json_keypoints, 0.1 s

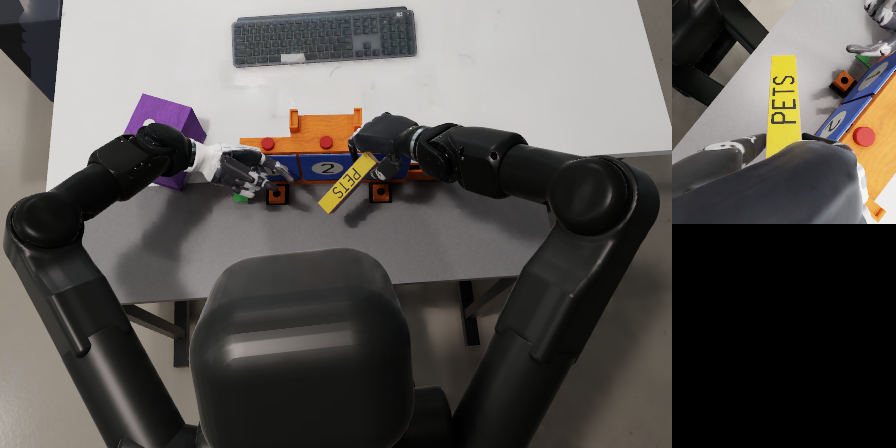R 447 -72 235, -24 34 -91, 76 65 4, 28, tips -22 91 167, -23 139 175, -27 102 120, -46 104 116, -64 103 111. L 427 68 220, -54 -84 2, 54 -37 -75, 52, tips -6 83 166, -6 151 177, 7 100 122, 26 105 118, 44 108 116. Camera 55 -34 1146, 31 1 -95, -2 -100 -2
{"right": {"points": [475.6, -112.5, 344.5, 428.7, -87.5, 234.2, 465.1, -56.6, 236.1], "thumb": [-21.8, 90.7, 167.0], "index": [-23.0, 138.9, 174.7], "middle": [-26.9, 101.7, 120.2], "ring": [-45.6, 103.9, 115.9], "little": [-63.9, 102.6, 111.2]}, "left": {"points": [491.7, 168.7, 216.9, 446.2, 54.5, 192.7, 407.2, 81.2, 246.7], "thumb": [-6.2, 82.6, 166.4], "index": [-5.8, 150.5, 176.6], "middle": [6.6, 99.5, 121.9], "ring": [25.7, 105.2, 117.9], "little": [44.3, 108.3, 115.5]}}

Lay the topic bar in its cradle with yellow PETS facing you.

{"right": {"points": [455.1, -104.2, 356.9, 420.0, -80.8, 244.1, 433.6, -66.2, 244.7], "ring": [-45.5, 103.9, 115.8], "little": [-63.9, 102.6, 111.1]}, "left": {"points": [491.8, 144.9, 217.3, 447.7, 29.9, 189.5, 405.1, 58.6, 248.4], "middle": [6.6, 99.6, 121.8]}}
